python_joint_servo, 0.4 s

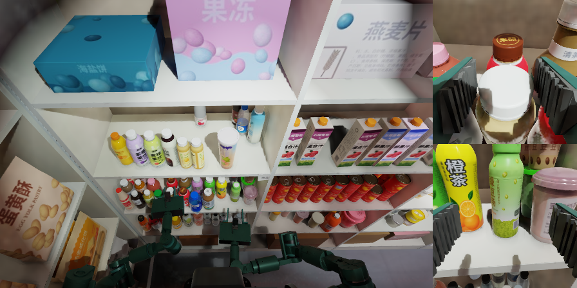R joints -63 96 8 -87 -58 106 86, 414 -102 107, 99 -9 -14, -9 -100 1, 66. L joints 59 85 -34 -101 39 92 -68, 514 242 172, 93 10 -34, 11 -99 0, 43. Camera -43 4 1257, 62 -1 -78, -2 -100 0
right.servo_j([-1.104, 1.682, 0.136, -1.516, -1.005, 1.845, 1.505])
right.gripper.move(0.066)
left.servo_j([1.038, 1.477, -0.601, -1.758, 0.680, 1.610, -1.190])
left.gripper.move(0.043)

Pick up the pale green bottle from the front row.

right.servo_j([-1.063, 1.639, 0.221, -1.320, -0.942, 1.641, 1.648])
left.servo_j([1.067, 1.499, -0.572, -1.837, 0.726, 1.687, -1.154])
left.gripper.move(0.057)
